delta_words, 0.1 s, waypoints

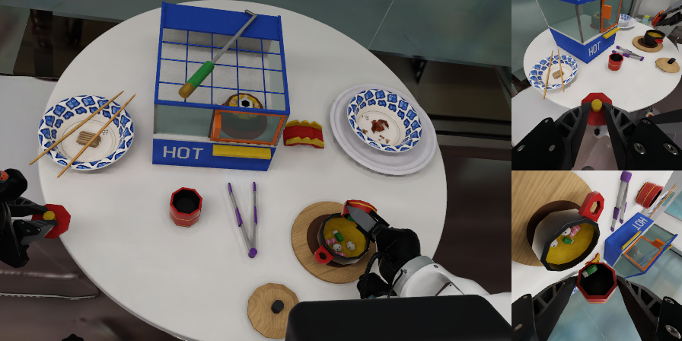R 330 747 402, -40 44 80, -73 -68 1, 55. L -183 731 341, 50 72 48, 69 1 -72, 16. Camera 856, 16 83 53, 98 -19 0

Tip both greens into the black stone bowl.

R left 2 down 3 near 6 tipaway 8 tipright 2 close 40 L right 0 tipaway 0 close 16
